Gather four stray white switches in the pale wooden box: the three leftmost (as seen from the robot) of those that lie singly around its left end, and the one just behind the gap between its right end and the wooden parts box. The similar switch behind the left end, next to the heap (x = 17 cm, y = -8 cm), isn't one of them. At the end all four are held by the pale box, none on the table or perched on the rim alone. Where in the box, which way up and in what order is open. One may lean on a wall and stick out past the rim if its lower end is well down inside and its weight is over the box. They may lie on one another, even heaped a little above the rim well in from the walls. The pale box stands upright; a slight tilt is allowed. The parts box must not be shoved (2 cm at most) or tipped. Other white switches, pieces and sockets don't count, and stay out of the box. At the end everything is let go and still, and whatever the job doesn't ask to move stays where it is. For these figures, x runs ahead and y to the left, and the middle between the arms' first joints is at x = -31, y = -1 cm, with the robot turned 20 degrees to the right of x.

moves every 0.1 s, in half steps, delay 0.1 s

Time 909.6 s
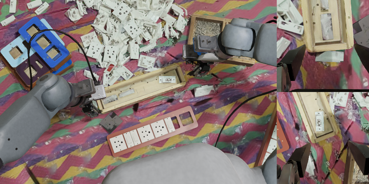C579 R542831336467594499499501600062e627700300 L469851310534594508524499403076e401733238

L479504494500502500500e495500486
L481504493
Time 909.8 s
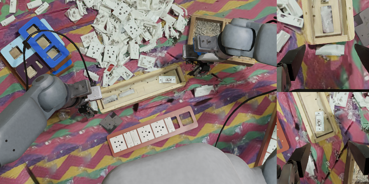C579 R542831336467594499499501600062e627700300 L466851309534594507523499403076e401733237

L475504493499502502500
L483504493
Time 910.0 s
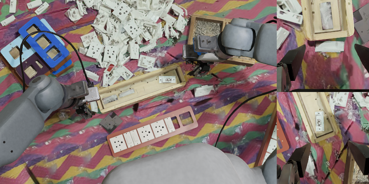C579 R542831336467594499499501600062e627700300 L464851308534594507523499403076e400733236

L485502496
L483504495502502501500
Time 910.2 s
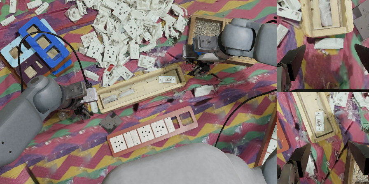C579 R542831336467594499499501600062e627700300 L462851308534594507522499403076e399732236

L483504495
L485504494
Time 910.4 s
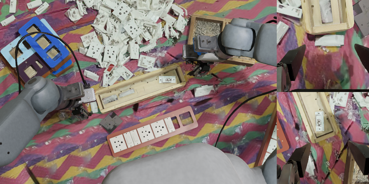C579 R542831336467594499499501600062e627700300 L461851308534594508522500402076e399732235

L491504495
L497504497
